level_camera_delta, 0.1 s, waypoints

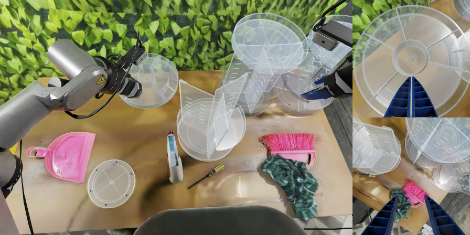R 327 411 287, -13 95 28, 75 -9 65, 50. L -132 588 421, 29 85 44, 80 3 -60, 2. Camera 754, 0 89 46, 100 0 0

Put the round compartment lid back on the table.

R500500500501500499501 L495607458497511500498
